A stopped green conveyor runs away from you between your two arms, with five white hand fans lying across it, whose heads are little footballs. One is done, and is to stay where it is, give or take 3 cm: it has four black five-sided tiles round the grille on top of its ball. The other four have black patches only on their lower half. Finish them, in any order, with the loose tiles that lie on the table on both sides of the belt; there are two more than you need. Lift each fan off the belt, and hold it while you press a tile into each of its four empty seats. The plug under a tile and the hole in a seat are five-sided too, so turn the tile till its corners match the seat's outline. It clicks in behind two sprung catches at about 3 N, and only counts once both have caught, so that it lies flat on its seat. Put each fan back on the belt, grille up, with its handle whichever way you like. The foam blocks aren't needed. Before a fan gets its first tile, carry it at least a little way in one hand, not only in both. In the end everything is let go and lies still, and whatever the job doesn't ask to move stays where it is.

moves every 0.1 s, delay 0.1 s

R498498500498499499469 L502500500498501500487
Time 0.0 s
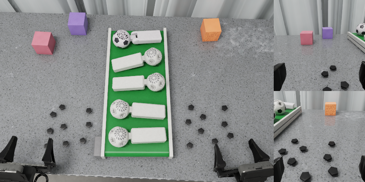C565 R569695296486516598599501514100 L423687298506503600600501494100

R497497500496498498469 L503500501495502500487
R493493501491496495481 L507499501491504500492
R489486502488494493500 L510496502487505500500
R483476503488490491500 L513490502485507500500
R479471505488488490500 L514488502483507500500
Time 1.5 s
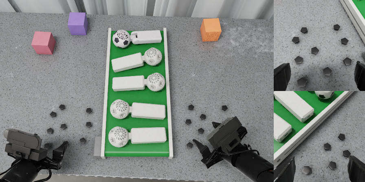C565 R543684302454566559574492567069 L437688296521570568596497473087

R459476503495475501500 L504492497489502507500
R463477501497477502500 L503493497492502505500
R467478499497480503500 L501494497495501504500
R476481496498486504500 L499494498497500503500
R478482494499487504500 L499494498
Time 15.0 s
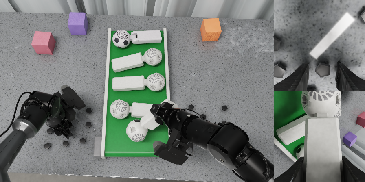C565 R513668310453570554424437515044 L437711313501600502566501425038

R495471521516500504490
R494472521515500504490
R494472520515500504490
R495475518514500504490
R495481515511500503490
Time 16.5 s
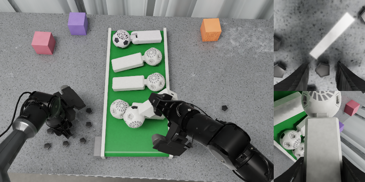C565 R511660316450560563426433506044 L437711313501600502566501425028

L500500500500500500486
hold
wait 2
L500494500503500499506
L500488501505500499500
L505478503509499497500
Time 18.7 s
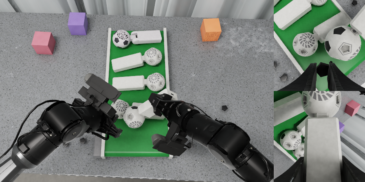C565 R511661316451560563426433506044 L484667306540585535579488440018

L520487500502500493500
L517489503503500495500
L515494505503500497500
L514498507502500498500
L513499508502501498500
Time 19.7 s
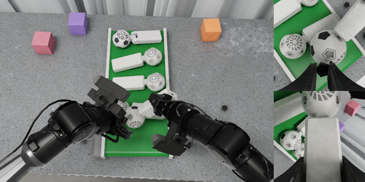C565 R511661316451560563426433506044 L488669306539586532580485441018

L509492507505501496500
L509491507505501496500
L509492506504501497500
L507494504503501497500
L504496503
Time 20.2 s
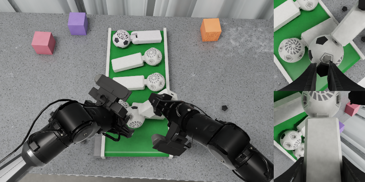C565 R511661316451560563426433506044 L490667307542584534579484441018

L501498502
hold
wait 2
L502501499500501501500
L504502497
L505503498
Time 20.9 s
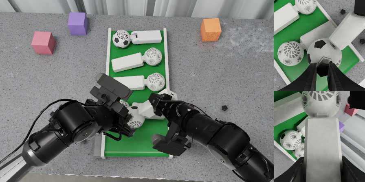C565 R511661316451560563426433506044 L491667307543584534578485440018

L503503499500501501500
L502503501
L502504501499500501500
L502504501
L502504501
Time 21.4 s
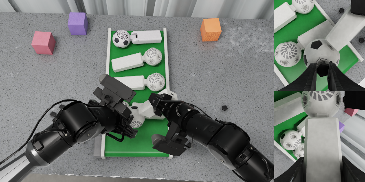C565 R511661316451560563426433506044 L493669307542584533578485439018

L501503501499500501500
L501502501
L501502501
hold
L500501500
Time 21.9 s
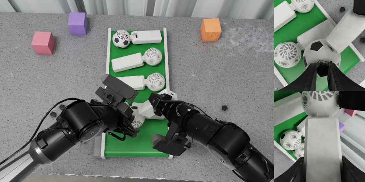C565 R511661316451560563426433506044 L493670307542585533578485439018

hold
L500501500500500501500
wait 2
L500501500
L500501500
hold
L501502500
L501502500499500501500
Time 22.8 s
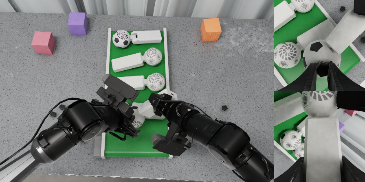C565 R511661316451560563426433506044 L493670307541585533578486439018

L501503501
L501504501
L502506502498500501500
L503507502
L503507502498500502500
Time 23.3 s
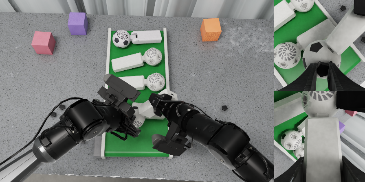C565 R512662316451561563426434506044 L494671308540586532578486439018

R499497500 L502507502
R498496499 L502505502
R498496499 L501504501
R498496499 L501503501
R498496499 L501503501
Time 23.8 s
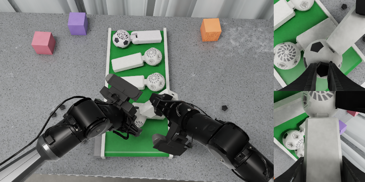C565 R512662316452561563425434507044 L494672308539587531578487439018

R498496499 L501503501
R498496499 L501503501
R499497500
R499497500
R499497500
R499497500
R499497500 L499499499500500500514
R499497500 L498496498501500499500
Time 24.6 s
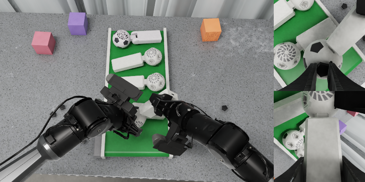C565 R512662316452561563425434506044 L494672308539587531578487439022

R499498500 L497494498501500498506
R500498500 L496493497
L495490496502500497500
L494487494502500497500
L494489495502500497500
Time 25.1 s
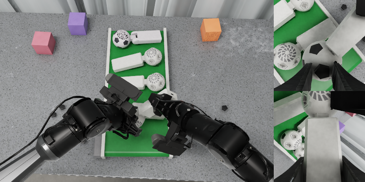C565 R511661316451560563426433506044 L494671308540586532578487438029

R502502501 L495491496
R503503501 L496493496
R503503501 L497494496
R503503500 L497494496
R503503500 L497494497
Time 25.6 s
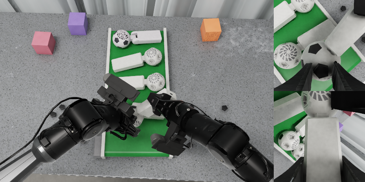C565 R511660316450559563427432506044 L493670308541585533577486438029

R502503500 L498496498
R502504499 L499498499
R502504499
R502503500
R502504500
R501503500
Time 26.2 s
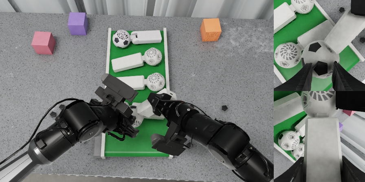C565 R511660316450559563427432506044 L493669307542585533577486438029

R501503500
R501502500
hold
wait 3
L499502498499500501477
L498503496499499501477
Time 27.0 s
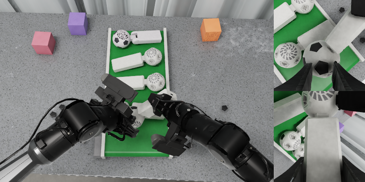C565 R511661316450560563426433506044 L493669307542585533577486438018

L498504497499499501489
L499504497
L501504499499501501500
L503505500499501502500
L503506501
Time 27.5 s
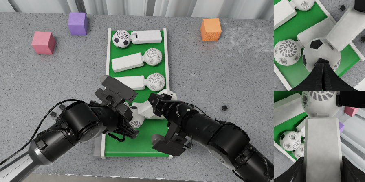C565 R511661316450560563426433506044 L493670306541585532578485440003

L504508503499501503500
L505510503499501503500
L505509503499501503500
R499498500 L504507502
R498497500 L503505502
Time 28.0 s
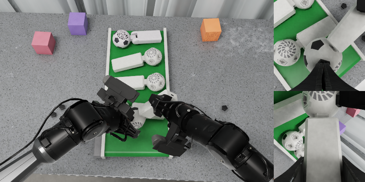C565 R512662316451561562425434506044 L493672307540586531578485440003

R498497500 L502504502
R498497500 L503504502
R498497500 L502504502
R498497500 L502504501
R498497501 L501504501
R498496501 L501503500
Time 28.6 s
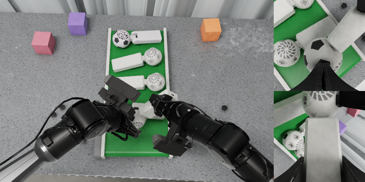C565 R512662316452562563425435507044 L494672307539587531578486440003

R498496501 L501502500
R498496501 L501502500
R498496501
R498496500
R498496500
R498496500
R498496500 L497494498501500498500
R499496500 L495488496502500497500
R499496500 L490476493504500494500
R499498500 L486466489506500491500
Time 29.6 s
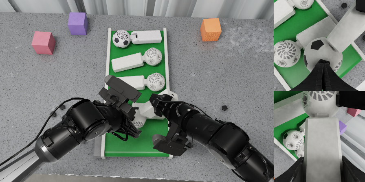C565 R512661316451560563426433506044 L493671307540586532578486439003

L482468492506498491535
R504508499498500497490 L480473496505497493535
R506512499498500495490 L476488508503494497522
R506512498498500495490 L473501518501491501505
R505510498498500496490 L469512523498489503500
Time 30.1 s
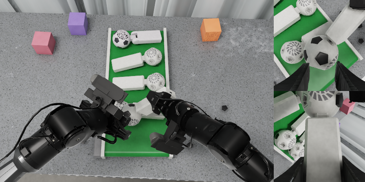C565 R510659316449558563429430506044 L487665307542583537579486441037

R504508499499500496490 L468515524497489504500
R503505500 L468518525497489505500
R502503500 L468519523496489505500
R501501500 L466520522495489505500
L465520521495488505500
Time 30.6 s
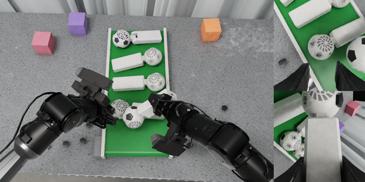C565 R511661316451560563426433507044 L475674316530588537588490454037

L475512514497492503500
L474512511497492503500
L469514512496491504500
L463518514495489505500
L472513510496492503500
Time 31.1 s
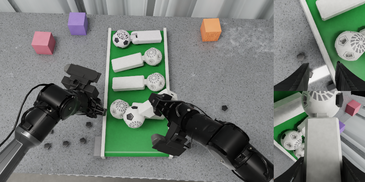C565 R511661316451560563426433507044 L464682322520592534593493465037

L470513507496492503500
L466514507495491504500
L460518508494489504500
L471512505496491503500
L469513502495491503500
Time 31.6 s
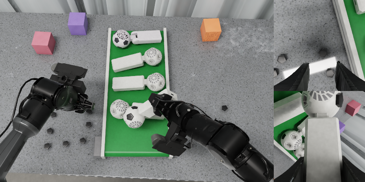C565 R511661316451560563426433507044 L452690326511595529597496476037

L465514501495490503500
L458518500493489504500
L469512499495492503500
L469512497494491502500
L465514495493490502500
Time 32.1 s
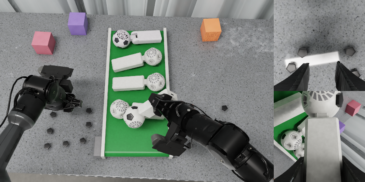C565 R511661316451560563426433507044 L441696327505597523599498486037

L461517493492489503500
L465519491491490502500
L472517491491492502500
L477515491492493502500
L484509491494495501500
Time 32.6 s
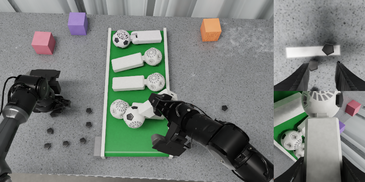C565 R511661316451560563426433507044 L430704326501599513600500497037

L489508491494497501500
L492508492494498501500
L493508492494498501500
L494504491495497501500
L494500491497497500500
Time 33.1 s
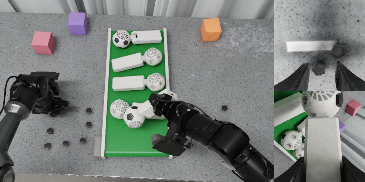C565 R511661316451560563426433507044 L428708326500600508600500497037

L494498491497497500500
L494497491497497500500
L495500491496498500500
L495503491495498501500
L496503492495498501500
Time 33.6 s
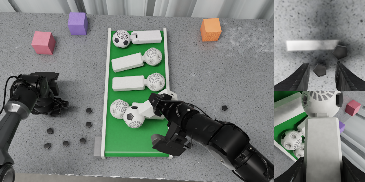C565 R511661316451560563426433507044 L427709326500600508600500498037

L497505492495498501500
L497506491494498501500
L497504491495498500500
L497501492496498500500
L497499492497498500500
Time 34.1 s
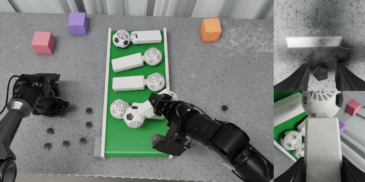C565 R511661316451560563426433507044 L427712325499600504600501498037

L497498492497498500500
L497498492497498500500
L497498492497498500500
L498498494
L499498494
L499498496
L500498498
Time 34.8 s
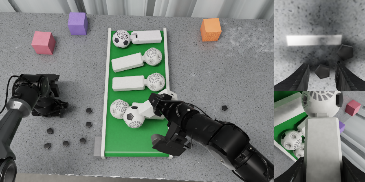C565 R511661316451560563426433507044 L427712324499600502600501499037

L500498499
hold
hold
hold
hold
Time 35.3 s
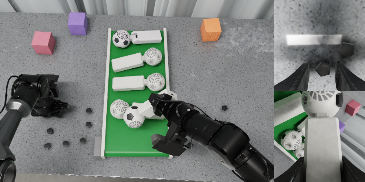C565 R511661316451560563426433507044 L427711324499600502600501499037

hold
L500500500500500500476
L500500500500500500476
L500500500500500500487
hold
hold
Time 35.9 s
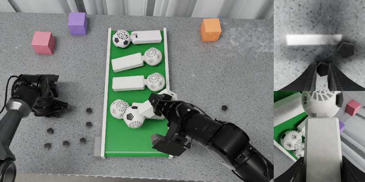C565 R511661316451560563426433507044 L427711324499600502600501499018

hold
R499503499498500502490 L500495500502500500506
R499505498496501504490 L500490501504500500500
R499509494493502509490 L504485501506500499500
R500513493490504512490 L507482501507501497500
R500516492488506515490 L513481501507501495500
R500517492486507518490 L518480501508502494500
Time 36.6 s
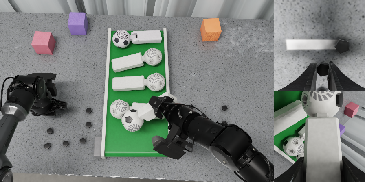C565 R511664313447560559433427514044 L427705324501600510600499501018

R501516493485508519490 L528480502508503491500
R501515494485509520490 L537479502508505488500
R502514496486510520490 L543478501507506486500
R503513497486511520490 L545476502508506485500
R502510499489509515490 L534481503506505489500
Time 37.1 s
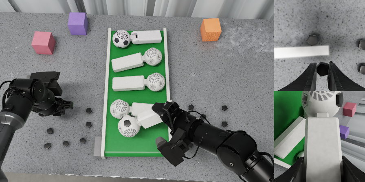C565 R513669310440557556453418533044 L439698322516597517599485496018

R502509499489509515490 L534480502506505489500
R504510499488511516490 L537478501507506488500
R503510500489509514490 L532481501506505489500
R505510501488510515490 L534478500507505488500
R506511501487511516490 L537475499507506487500
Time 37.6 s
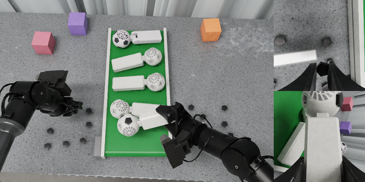C565 R514672309437554556471417547044 L450691320528594521596473491018

R505510501489510513490 L532478500506505488500
R505510502490509512490 L534475498506505487500
R506511502490510513490 L537473496507506486500
R505510502491508511490 L532476497506505488500
R503508501492507509490 L534473496506506486500
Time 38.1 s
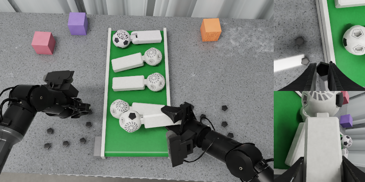C565 R517674310436550559488418556044 L461683317542588523591461483018

R503508501492506507490 L536470494506506485500
R502508501493505506490 L532474496506505487500
R501508501494504505490 L533471494506505486500
R500507500494503504490 L535468492506506484500
R500506500495502504490 L530473495505505486500
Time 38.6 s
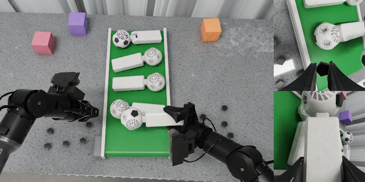C565 R518674310437549560493419558044 L470676312554581523584451476018

R499506500495502504490 L529472494505505486500
R499507500495501503490 L528472494505505486500
R499506500496501502490 L525474495505504488500
R500505500 L526477496503504488500
R499504500 L526481498502504490500
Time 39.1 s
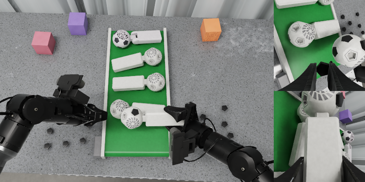C565 R518675310436548560497421561044 L477669308564574522577443470018

R499504500 L524484500502504491500
R499503500 L523488502501503492500
R499503500 L522491503500503492500
L522493504500503493500
L519493506500502493500
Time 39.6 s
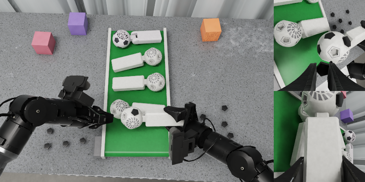C565 R518675310436549559497421562044 L481667305567572519573440467018

L519495507500502494500
L519497508499502495500
L520498507499502495500
L518497507499501495500
L516495507500501494500
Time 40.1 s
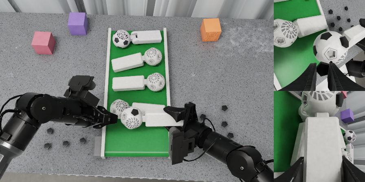C565 R518676310436549559497422562044 L483669305567573515572440466018

L514493507501500494500
L514493507501500494500
L514493507501500494500
L513493507501500494500
L511493507501500495500
